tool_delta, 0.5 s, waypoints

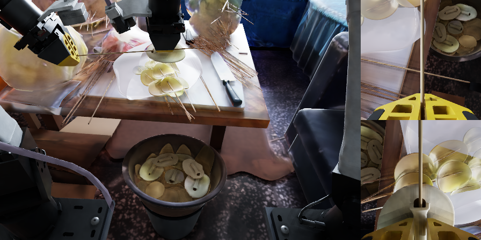R -34 216 459, -9 97 24, -18 -26 95, 9. L -218 237 431, 55 83 8, 16 -1 -99, 1. Camera 798, 2 69 73, 100 -3 0

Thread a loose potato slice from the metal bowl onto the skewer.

R501499500502500499529 L503499499500501502499
